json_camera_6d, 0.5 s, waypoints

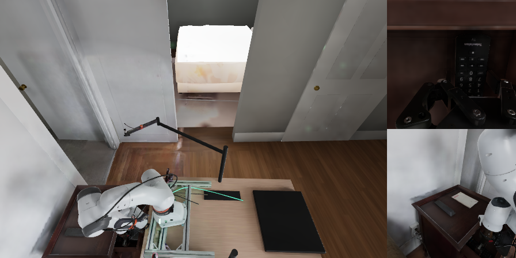R -454 783 1369, 2 73 69, -1 69 -73, 64. Camera 1647, 0 -72 -69
{"arm": {"position": [-0.454, 0.783, 1.369], "rotation": [1.000, -0.008, -0.018, -0.008, 0.687, -0.727], "gripper": 0.064}}

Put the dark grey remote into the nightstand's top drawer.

{"arm": {"position": [-0.455, 0.783, 1.368], "rotation": [1.000, -0.011, -0.018, -0.006, 0.688, -0.726], "gripper": 0.066}}
